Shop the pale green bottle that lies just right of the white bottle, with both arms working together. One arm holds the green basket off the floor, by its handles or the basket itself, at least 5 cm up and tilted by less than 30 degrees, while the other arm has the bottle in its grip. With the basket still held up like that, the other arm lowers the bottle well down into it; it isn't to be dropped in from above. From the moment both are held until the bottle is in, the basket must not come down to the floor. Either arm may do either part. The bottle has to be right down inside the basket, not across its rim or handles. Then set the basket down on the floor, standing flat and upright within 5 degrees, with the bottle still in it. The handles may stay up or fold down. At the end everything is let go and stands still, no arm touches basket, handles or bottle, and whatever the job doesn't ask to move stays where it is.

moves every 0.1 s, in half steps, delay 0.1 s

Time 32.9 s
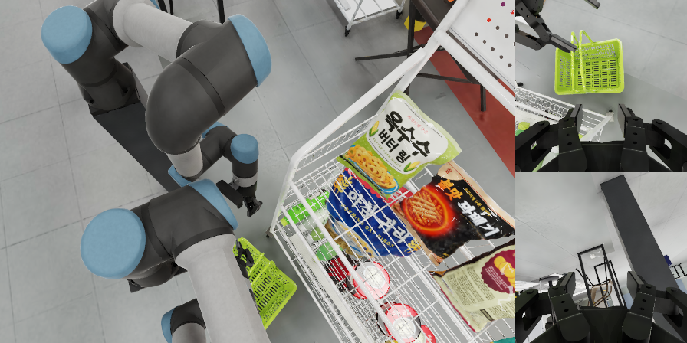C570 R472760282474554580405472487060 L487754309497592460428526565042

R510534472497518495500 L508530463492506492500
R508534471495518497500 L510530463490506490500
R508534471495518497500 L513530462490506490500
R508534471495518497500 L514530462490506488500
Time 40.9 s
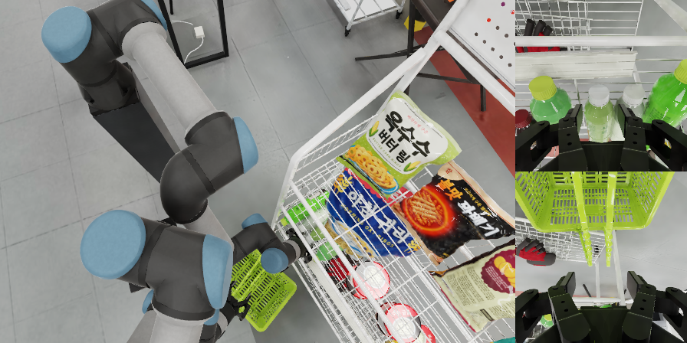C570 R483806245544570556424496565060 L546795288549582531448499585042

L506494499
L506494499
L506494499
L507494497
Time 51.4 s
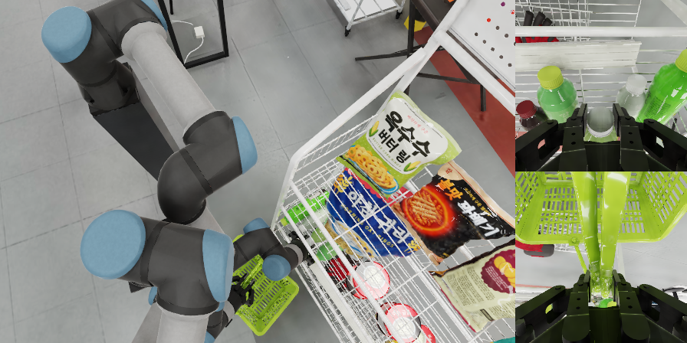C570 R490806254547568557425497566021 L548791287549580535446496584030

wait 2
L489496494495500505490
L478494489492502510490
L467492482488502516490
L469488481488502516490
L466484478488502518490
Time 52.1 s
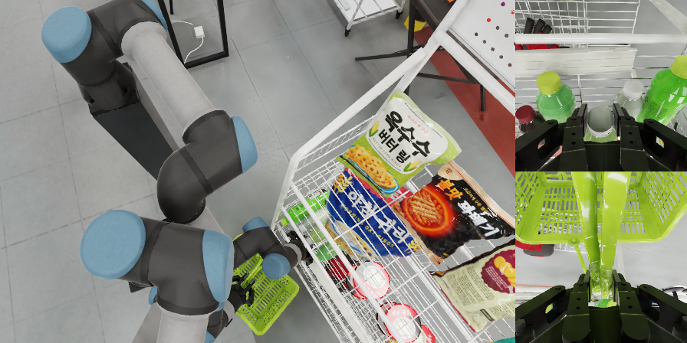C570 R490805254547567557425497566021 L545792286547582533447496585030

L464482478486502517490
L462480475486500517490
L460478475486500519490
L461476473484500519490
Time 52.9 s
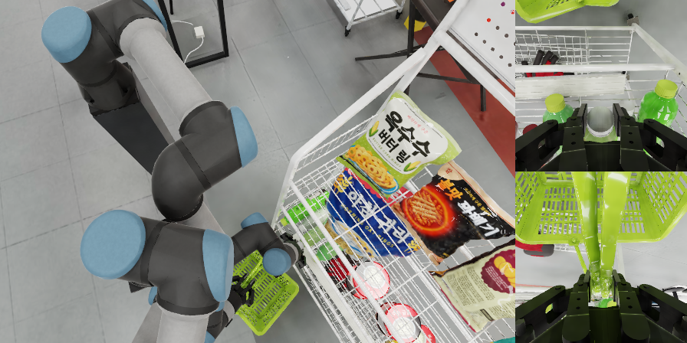C570 R490805254547568557425497566021 L536789282534591524448497585030

L465468474484500515490
L465468474484500517490
L467470474484500515490
L469468475485500513490
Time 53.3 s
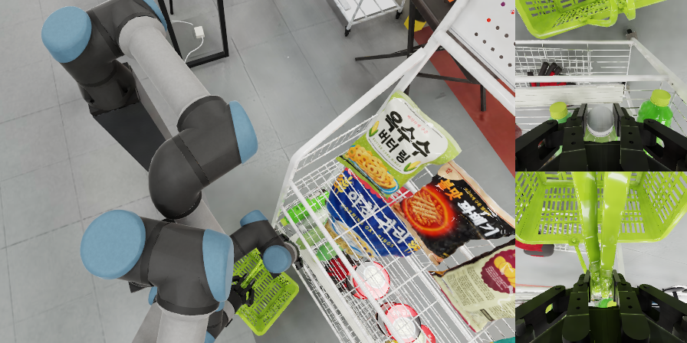C570 R490805254547568557425497566021 L532787280528594518448499585030

L469466475485498513490
L469462475483498513490
L469460475483496513490
L469460475482496515490
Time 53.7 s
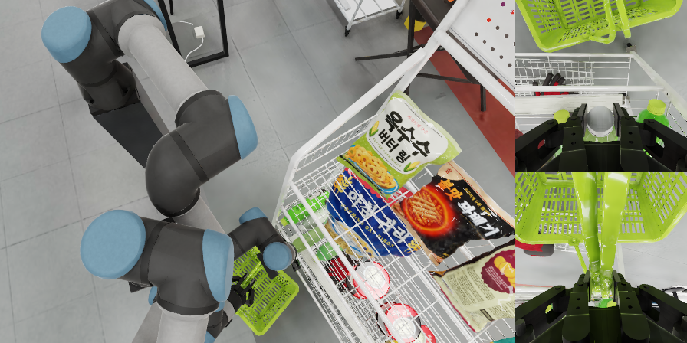C570 R490805254547568557425497566021 L528784277522597513448501585030

L471460475483496513490
L471460475483494513490
L473458476481494512490
L473456476481492512490
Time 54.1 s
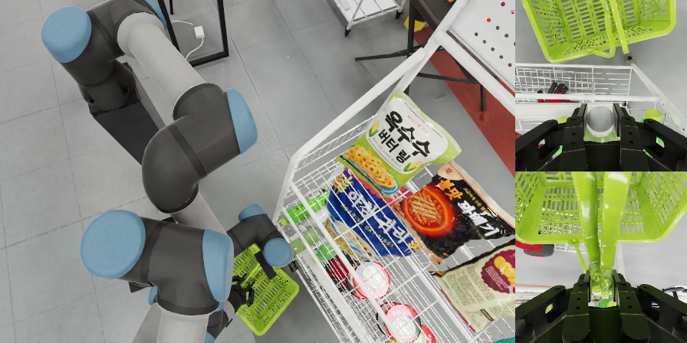C570 R490805254547568557425497566021 L524780275516598506446503584030

L473454476479492512490
R500502500 L473454476479490512490
L478460479484492509490
L477462483481490510490
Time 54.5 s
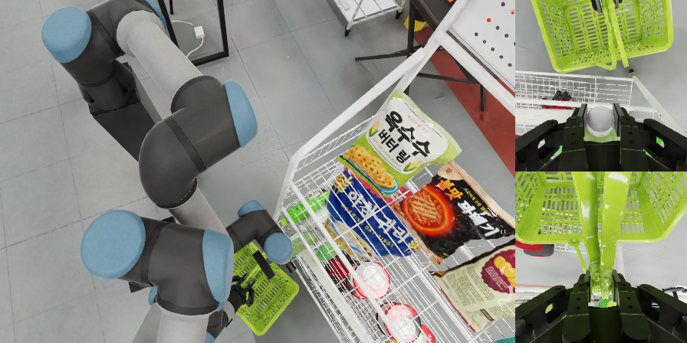C570 R490805254547568557425497566021 L520776272511599499443507582030

L474462486479488510490
L470460487477486511490
L468460487477484511490
L464466494477482511490
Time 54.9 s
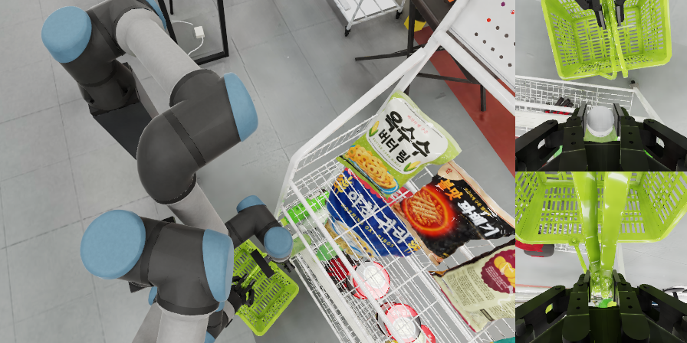C570 R490806254547568556425497566021 L517773271507599492439510578030

L462472498479482512490
L458478503479482512490
L456482507479482510490
L461484508482484508490
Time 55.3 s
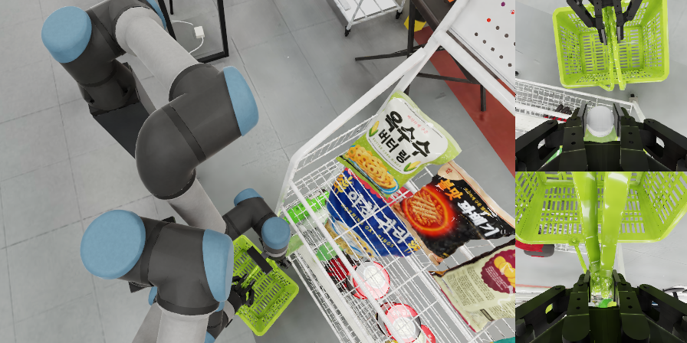C570 R490806254547568556425497566021 L512770271503599484433514573030

L461488508482486508490
L461492510484486509490
L461496512484486509490
R500502500 L458500513483484511490
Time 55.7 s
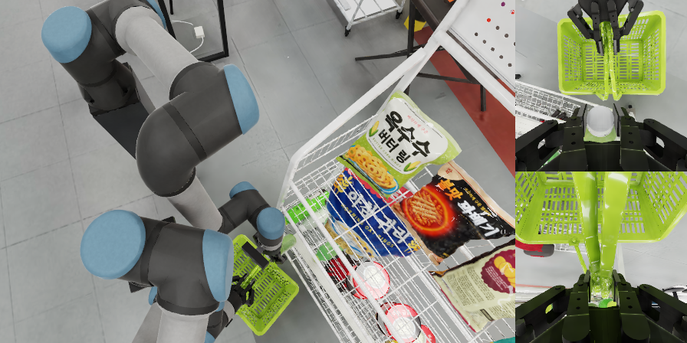C570 R490806254547568557425497566021 L507770272500597477428516567030

L456502515483484511490
L460504516486486509490
R500500500500502500490 L458508515486486509490
L458512515486486509490
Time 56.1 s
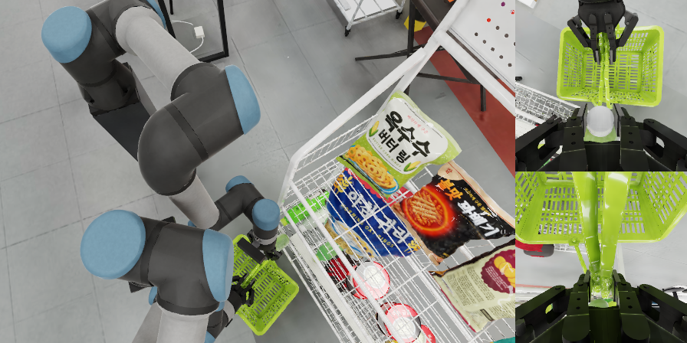C570 R490806254547568557425497566021 L503770274498596470423518561030

L456516515485486511490
L454518514485486511490
R500500500 L453518516485486511490
L460516514488488510490
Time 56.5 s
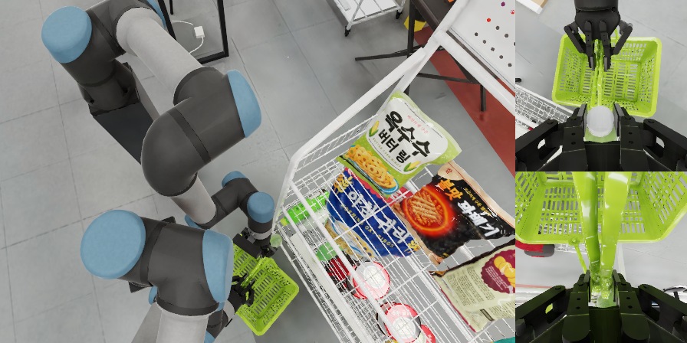C570 R490806254548568556425497566021 L499771275497594465419518556030

L461518510487488512490
L461522508487486512490
L460524506485486513490
L458528505485484513490
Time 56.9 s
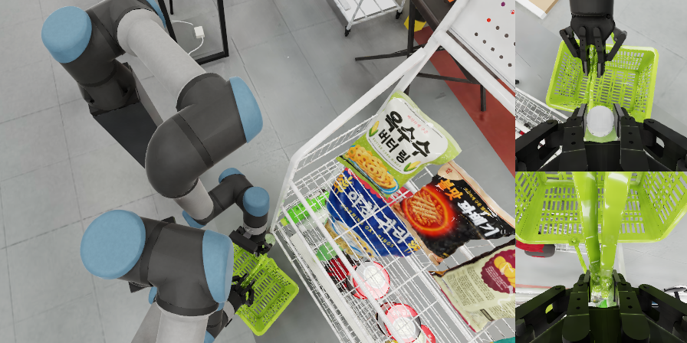C570 R490806254548568556425497567021 L494774276495591459415518550030

L460526506485486513490
L461530502485486513490
L463532500485486513490
L464534496483486513490
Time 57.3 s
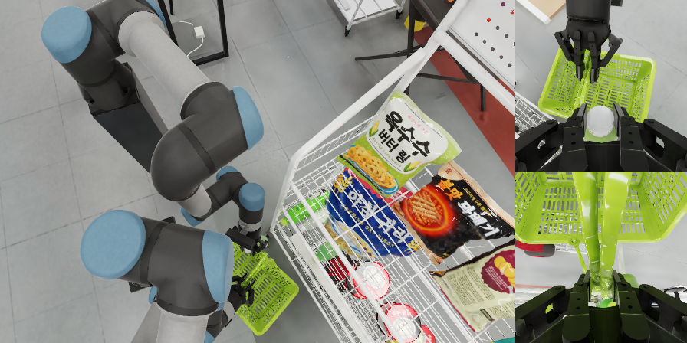C570 R490806254548568556425497567021 L489777277493588453412516544030

L465534492482488515490
R500500500 L465536490482488515490
R500502500 L473528492485490511490
L475530491487490512490
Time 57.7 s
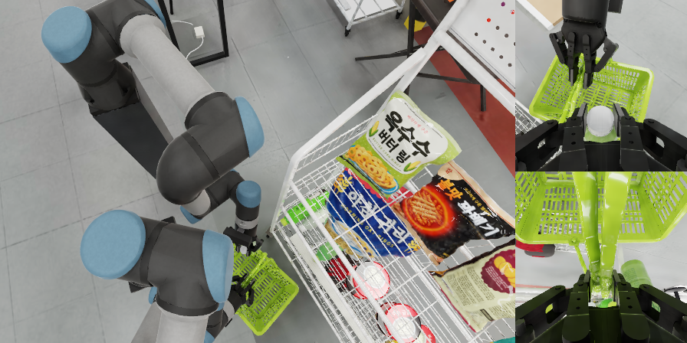C570 R490806254548568556425497567021 L485781276491584447408514538030

L477532491488492510490
L478536489487492512490
L476538487487492512490
L476540487487492512490
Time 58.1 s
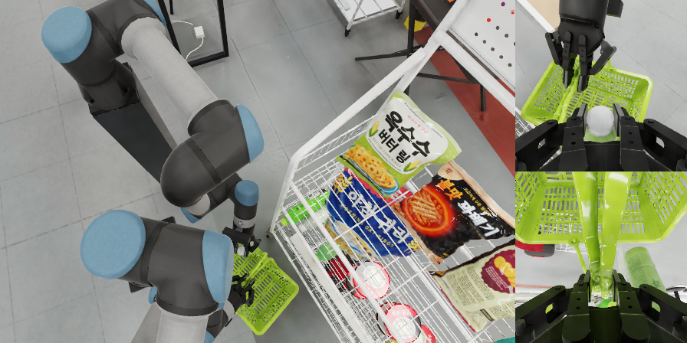C570 R490806254548567556425497567021 L483785275490581442407512533030

L476540487487492512490
L476538487487494512490
L479540485488494510490
L481540484490496508490
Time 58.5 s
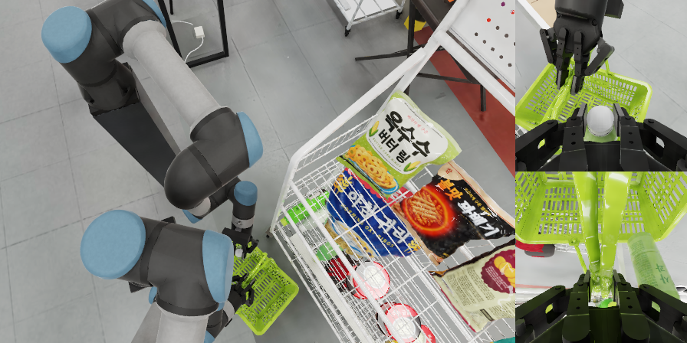C570 R490806254548567556425497567021 L480790274488578438405509530030

L483542482490496508490
L486544481490498508490
L486544481492498508490
L486544481492498508490
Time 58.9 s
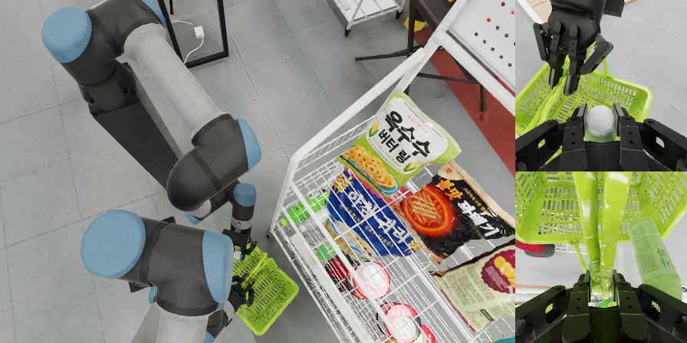C570 R490806254548568556425497567021 L479796272487575435404507527030

L486544481492498508490
L487538483492498507490
L490540481493498505490
R502500500500502500490 L492540480493498505490
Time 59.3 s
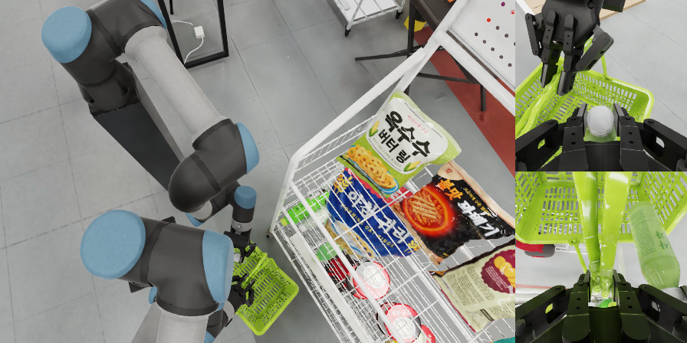C570 R490806254548568556425497567021 L477801270485572432404505526030

L494540480495500505490
L495542478495500505490
L495542478495500505490
L495544478495500503490
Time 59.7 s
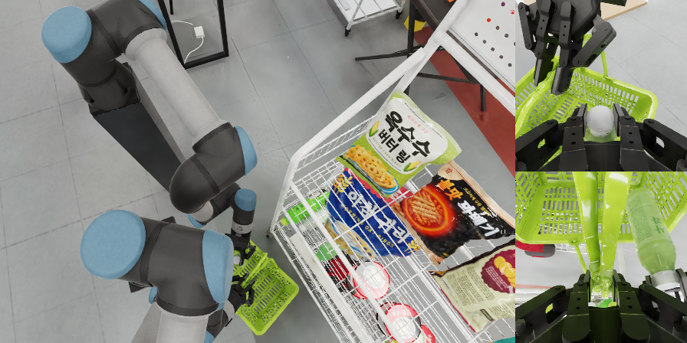C570 R490806254548568556426497567021 L477805269485570431403504525030

L495544478495500503490
L494540480
L496540481
L496542481497500503490
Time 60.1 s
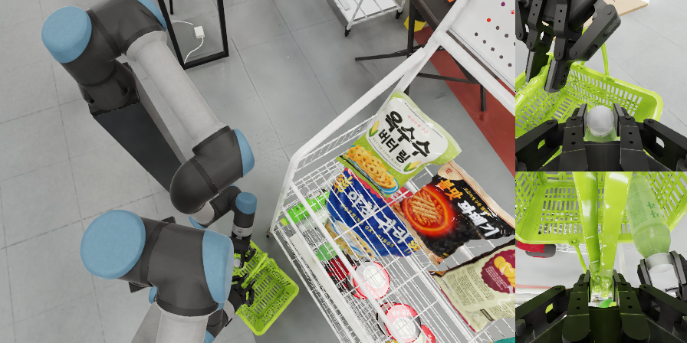C570 R490806254548568556426497567021 L477811266484569429403504525030

L498542481
L498544481
L498544479497498503490
L498546479
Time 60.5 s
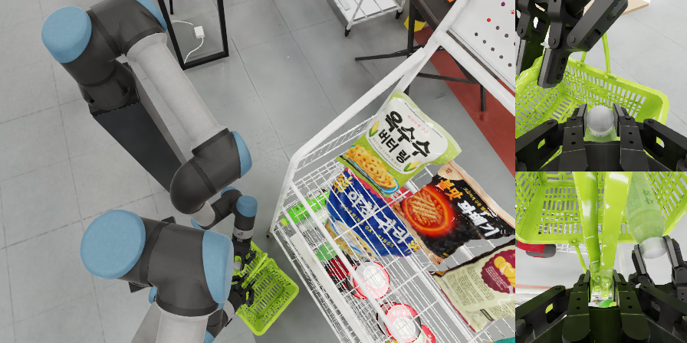C570 R490806254548568556426497567021 L477816264484568429403503525030

L498546479
L498542481
L498542483
L497542485
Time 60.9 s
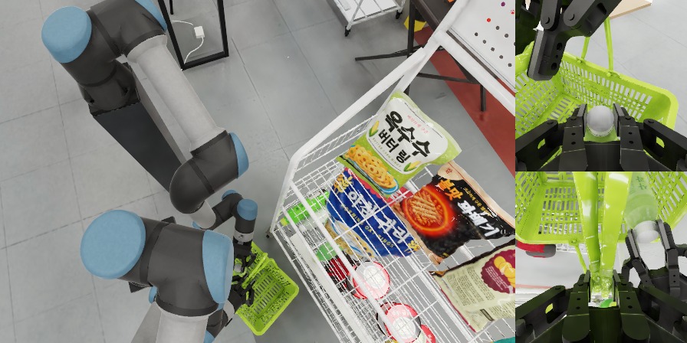C570 R491806254548568556426497567021 L478821262484567428403503524030

R500502500 L499542485498498500490
L499540487
L499538487
L499534487
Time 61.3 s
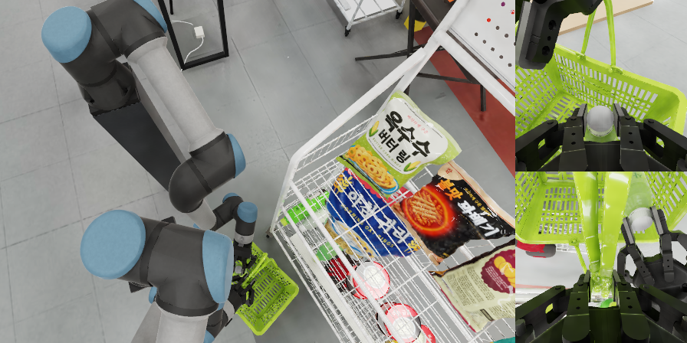C570 R491806254548568556426497567021 L478827260485567427403503523030

L498532489
L498528489500498500490
L498526491
L498522491
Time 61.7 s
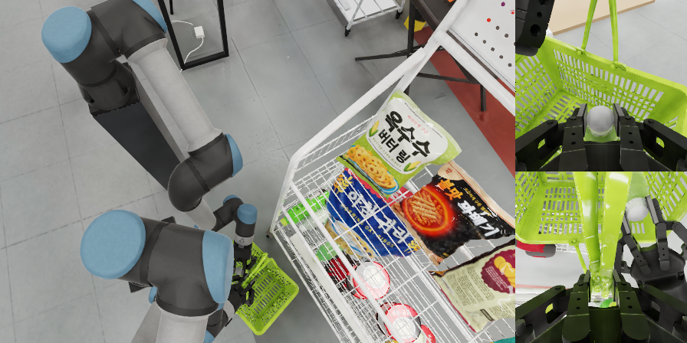C570 R491806254548567556426497567021 L478831259485567427403503522030

L498520491
L497516493
L497514495
L497514495
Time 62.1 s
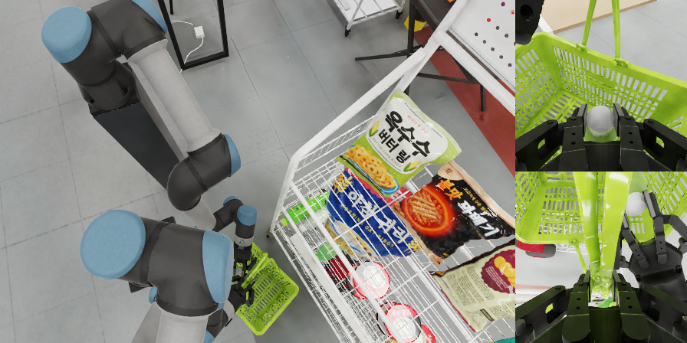C570 R491806254548568556426497567021 L478833258486567427402503522030

L497512495
L497512495502498500490
L497512495
L497512497
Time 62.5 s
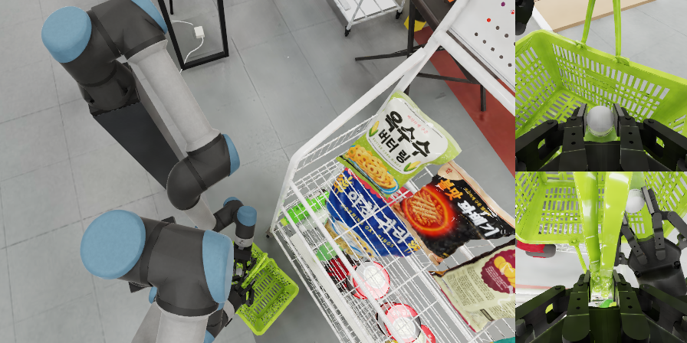C570 R491806254548568556426497567021 L478835258486567427402503521030

L497510497
L497510497
L497508497
L497508495
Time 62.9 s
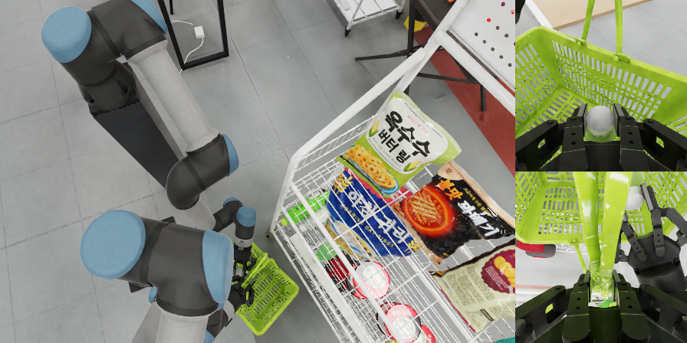C570 R491806254548568556426497567021 L478836258487568428402503521030

L497508495
L497508495
L497508497
L497508497
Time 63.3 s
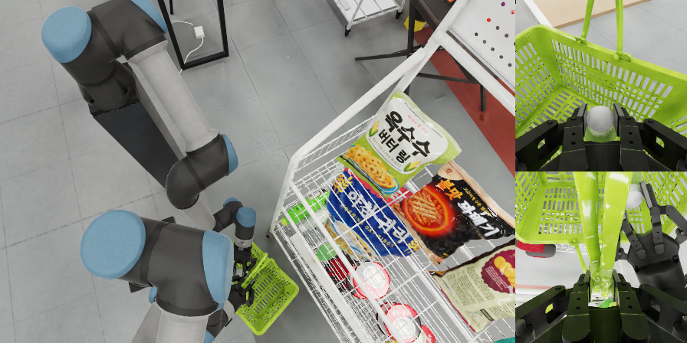C570 R491806254548568556426497567021 L478837258487568428402503521030

L497508497
L497508497500498500490
L497506497
L497504497
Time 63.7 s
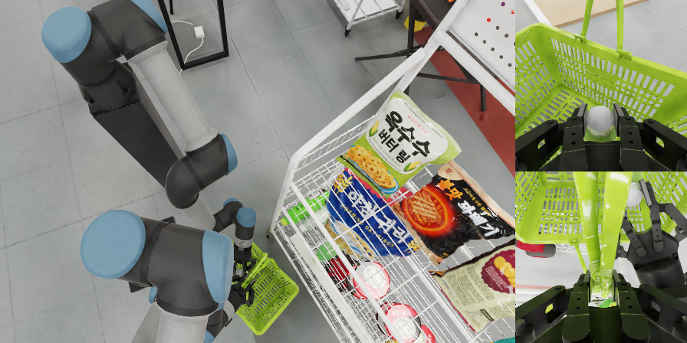C570 R491806254548568556426497567021 L478838258487568428402503520030

L497502497
L497500495
L497498497
L498498498
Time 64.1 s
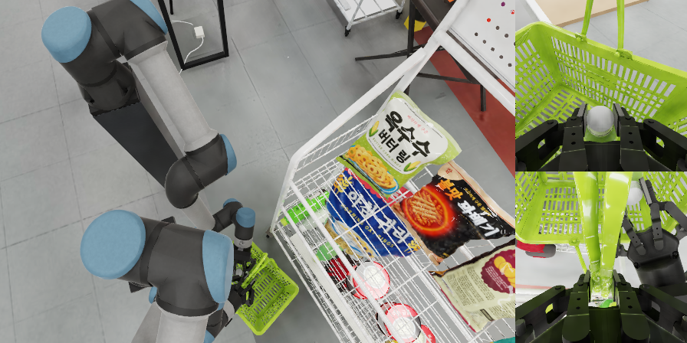C570 R491806254548568556426497567021 L478839258488568427402503520030

hold
hold
hold
L500500500500500502526
L500500500500500500526
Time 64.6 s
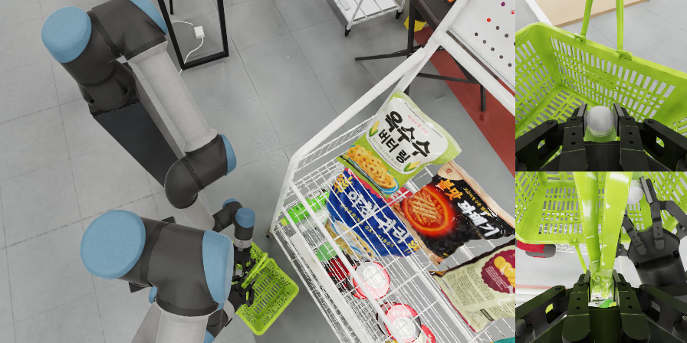C570 R491806254548568556426497567021 L478839257488568427402503520030

L500500500500500500526
L502500500500500500526
L502500500500500500523
L502500500500500500508
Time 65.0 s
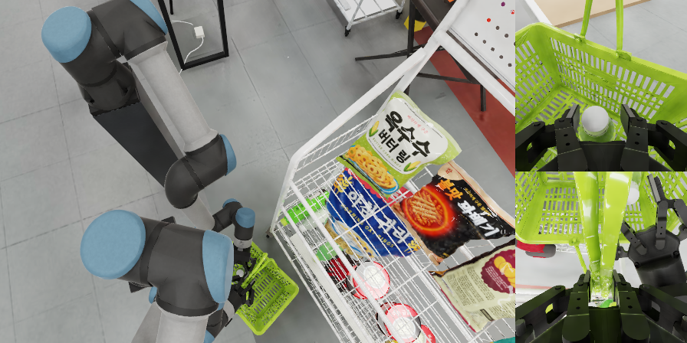C570 R491806254548568556426497567021 L477839257487568427402503520052

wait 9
L498484500
L498466500
L496430507500504500500
L497396516
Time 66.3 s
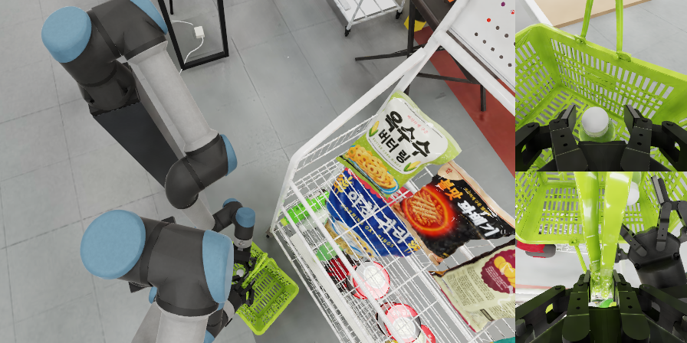C570 R491806254548568556426497567021 L478837258487568428402503520056

L495370532500508500500
L496352546502510498500
L495352552502508498500
L494358554503508497500
